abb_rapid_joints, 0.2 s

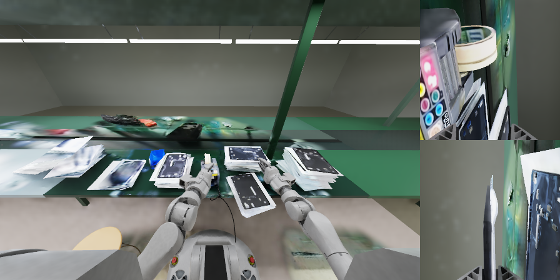R joints -87 -18 7 -97 107 -12 5, 489 -304 168, 99 13 -5, -5 -1 -100, 9. L joints 87 24 35 -128 -94 -23 27, 393 11 191, 91 -30 -28, 26 -9 96, 38. Base. Camera -119 25 672, 87 0 -50, 0 -100 0
T_ROB_R: MoveAbsJ [-86.7,-17.8,7.1,-97.3,107.3,-12.1,4.9], vmax, fine, tool0;
T_ROB_R: g_MoveTo 8.7;
T_ROB_L: MoveAbsJ [86.9,23.5,34.6,-127.5,-94.5,-22.9,26.9], vmax, fine, tool0;
T_ROB_L: g_MoveTo 38.1;
Set_base [0.0,0.0,0.0];

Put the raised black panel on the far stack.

T_ROB_R: MoveAbsJ [-85.3,-18.2,7.0,-95.8,107.5,-12.4,4.6], vmax, fine, tool0;
T_ROB_R: g_MoveTo 0.0;
T_ROB_L: MoveAbsJ [87.0,22.1,33.1,-128.3,-93.4,-22.8,30.0], vmax, fine, tool0;
T_ROB_L: g_MoveTo 37.8;
Set_base [-0.1,0.0,0.0];
